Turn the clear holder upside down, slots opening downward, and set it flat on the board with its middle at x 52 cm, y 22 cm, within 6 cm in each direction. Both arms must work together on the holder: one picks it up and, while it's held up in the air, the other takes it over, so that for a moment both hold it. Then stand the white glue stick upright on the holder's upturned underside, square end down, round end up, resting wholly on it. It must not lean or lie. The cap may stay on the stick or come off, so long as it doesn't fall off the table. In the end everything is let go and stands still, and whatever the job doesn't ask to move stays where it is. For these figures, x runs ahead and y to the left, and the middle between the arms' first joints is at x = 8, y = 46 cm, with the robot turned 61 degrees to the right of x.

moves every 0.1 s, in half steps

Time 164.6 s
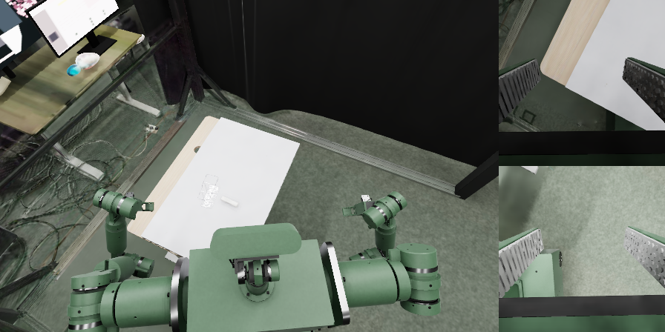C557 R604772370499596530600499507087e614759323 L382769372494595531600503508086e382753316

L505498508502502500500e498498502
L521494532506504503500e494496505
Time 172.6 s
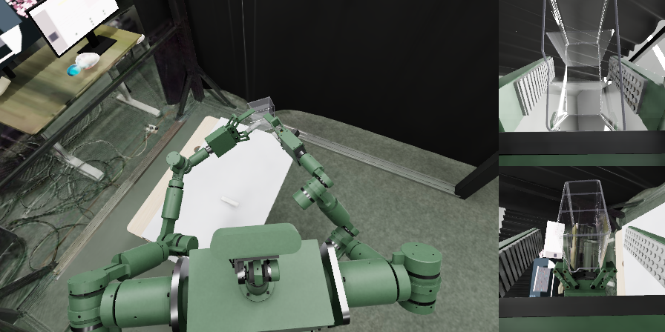C557 R512703436456526586537593491087e583745341 L503708447582473551463408510061e425740328

R470528570e497488514
R490514527e497492508
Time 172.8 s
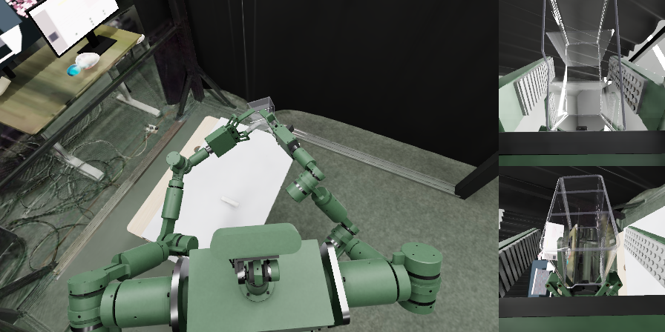C557 R509705442457526586537592490087e583744342 L503708447582473551463408510061e425740328

R500502504
hold
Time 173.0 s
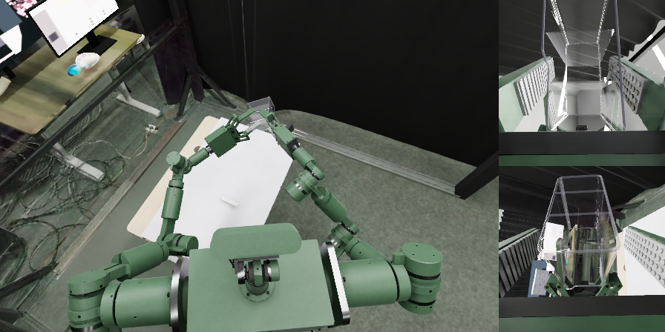C557 R509705442457526586537592490087e583744343 L503708447582473551463408510061e425740328

hold
hold
R500500500498500500460
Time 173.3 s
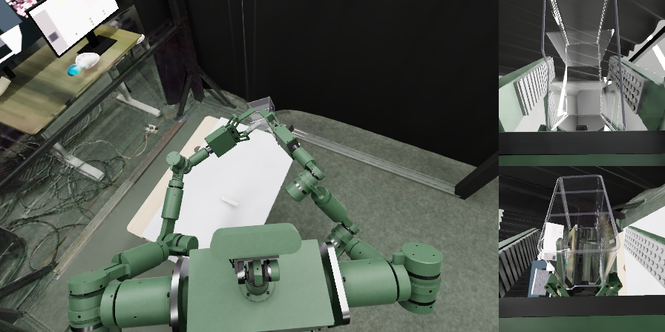C557 R509705442457527586537592490082e583744343 L503708447582473551463408510061e425740328

R500500500498500500460
R500500500500500500468
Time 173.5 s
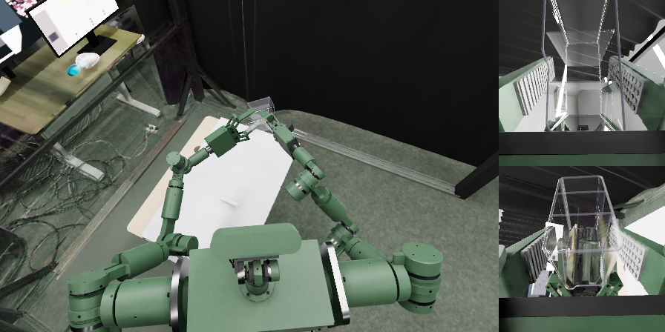C557 R509705442457527586537592490061e583743343 L503708447582473551463407510061e425740328

R500502500500500500485
R500502500500500500485
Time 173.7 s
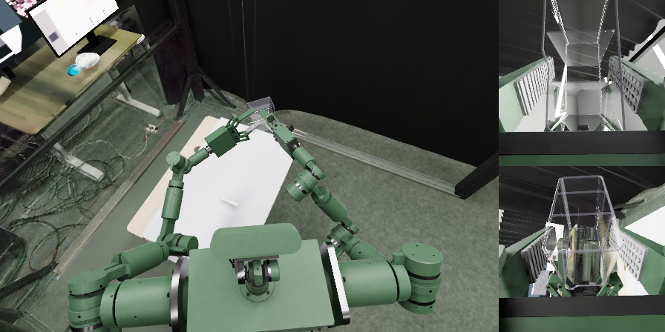C557 R509705442457526586537593490061e583744343 L503708447582473551463407510061e425740328

R500502500500500498485
hold
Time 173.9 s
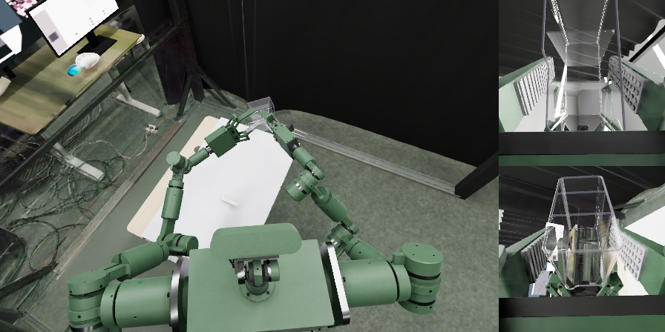C557 R509705442457526586537592490061e583744343 L503708447582473551463407510061e425740328

hold
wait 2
L500500498500500500525
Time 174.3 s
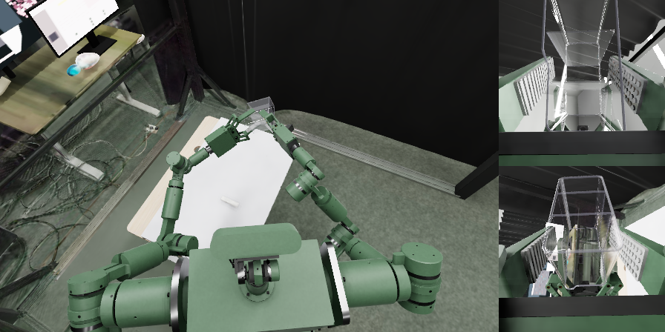C557 R509705442457526586537592490061e583744343 L503708447582473551463408510062e425740328

L500500498500500500525
L500500500502500502521
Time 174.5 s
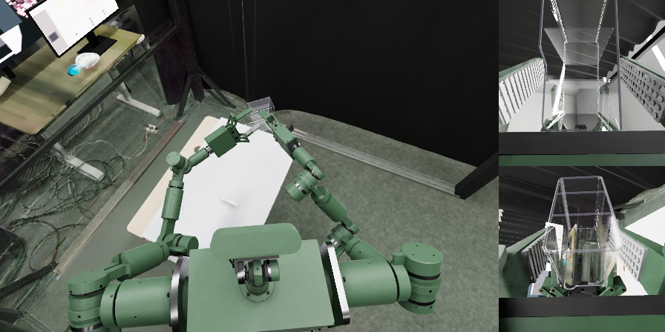C557 R509705442457527586537592490061e583744343 L503708447582473551463408511081e425740328

L500502502502500502507
hold
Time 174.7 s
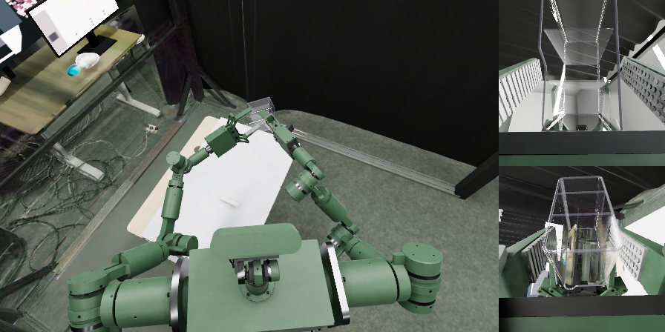C557 R509705442457527586538592490061e583744343 L503708447582473551463408511084e425740329

hold
hold
L491504493
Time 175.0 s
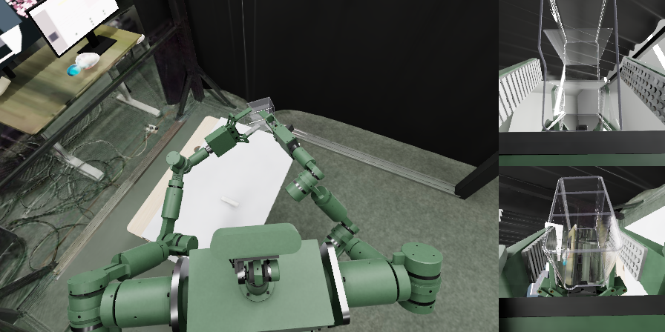C557 R509705442457527586538592490061e583744343 L503708447582473551463408510084e425741328

L483506488
L481508488
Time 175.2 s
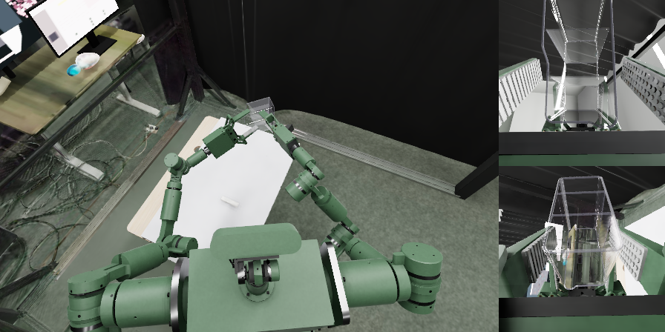C557 R509705442457527586538592490061e583744343 L501709446582473551463407510084e424742327

L481508488
L481508490e475520490
